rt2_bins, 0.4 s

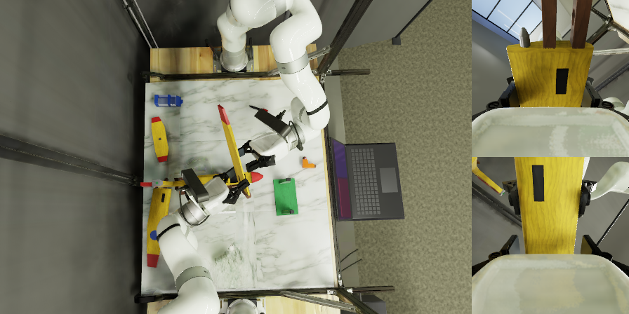R -4 -21 310, 89 42 17, -41 58 70, 88. L -9 20 273, -81 -58 1, 40 -58 -70, 76. Camera 16 134 1284, -1 -17 -98, -100 3 0

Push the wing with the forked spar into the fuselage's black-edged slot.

0 133 131 129 128 128 128 0 128 128 128 128 128 128 155
